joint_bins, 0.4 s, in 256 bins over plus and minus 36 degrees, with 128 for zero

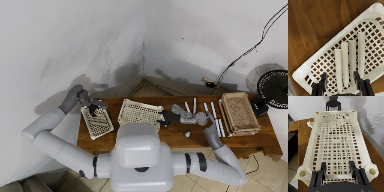R joints -25 56 13 -126 38 19 56, 298 -119 218, 22 90 -38, 97 -24 0, 48. L joints -109 61 130 -92 -25 10 -66, 403 316 86, -5 -17 -98, -98 19 2, 55. Camera -84 2 1246, 46 -3 -89, -3 -100 1

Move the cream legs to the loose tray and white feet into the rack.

128 128 128 128 128 128 128 169 118 131 125 125 128 131 116 196
